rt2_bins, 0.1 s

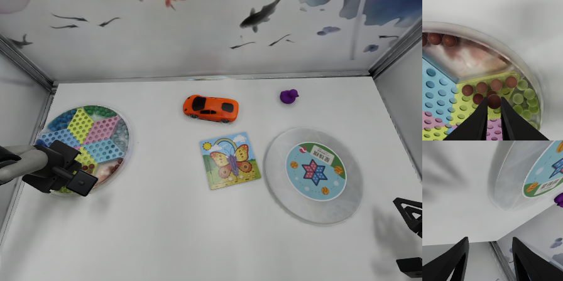R 377 -460 86, 69 7 -72, 39 80 46, 44. L 469 330 56, 1 0 -100, -89 45 -1, 13. Camera 350 -4 551, 39 -2 -92, -1 -100 1

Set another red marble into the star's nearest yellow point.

0 128 128 128 128 128 128 127 128 130 128 127 128 133 230
